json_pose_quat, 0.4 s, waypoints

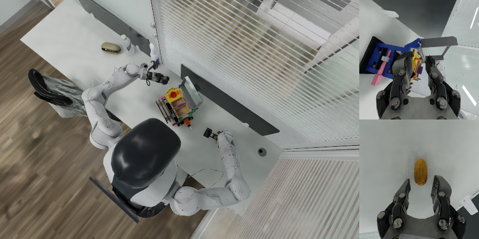R 450 -246 27, 17 6 -98, 97 19 18, 47. L 504 309 212, 54 -78 -31, 19 -24 95, 24. Camera 139 -96 1312, 17 13 -98, 63 -77 1
{"right": {"position": [0.450, -0.246, 0.027], "rotation": [0.044, 0.632, 0.770, 0.078], "gripper": 0.047}, "left": {"position": [0.504, 0.309, 0.212], "rotation": [0.563, 0.771, 0.247, 0.168], "gripper": 0.024}}

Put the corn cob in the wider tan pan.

{"right": {"position": [0.450, -0.244, 0.020], "rotation": [0.043, 0.632, 0.770, 0.077], "gripper": 0.003}, "left": {"rotation": [0.562, 0.771, 0.247, 0.168]}}
